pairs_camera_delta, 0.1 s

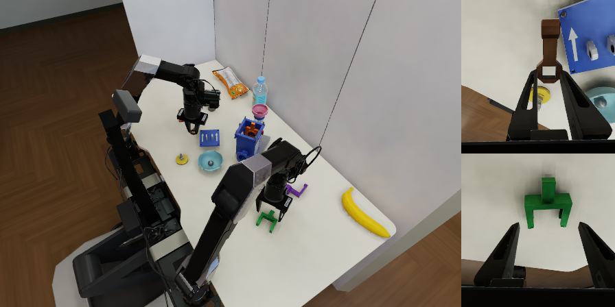R 122 189 853, -6 78 62, 86 35 -36, 69. L -147 -91 1062, -7 63 77, 97 24 -10, 26. Camera 831, 0 -64 -77

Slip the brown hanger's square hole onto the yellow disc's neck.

R: position x=-2 y=+3 z=-1 rotation rx=-0.5 ry=-0.6 rz=+0.6 grip=+1 | L: position x=-5 y=+15 z=-15 rotation rx=+2.0 ry=-5.5 rz=-5.8 grip=-26
